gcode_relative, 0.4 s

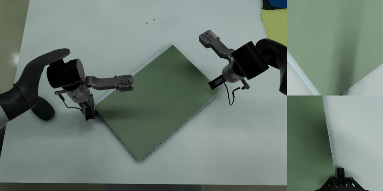R 486 -202 16, 17 11 -98, 54 -84 0, 0. L 371 206 17, -14 -10 -98, -97 -19 16, 0. Camera 138 4 864, 33 4 -94, 3 -100 -4

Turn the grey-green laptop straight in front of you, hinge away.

T1 G91 G1 X-9.8 Y0.7 Z-0.1 A-1.1 B0.3 C1.0 S0.0
T2 G91 G1 X3.8 Y2.9 Z0.6 A0.5 B0.2 C0.7 S0.0
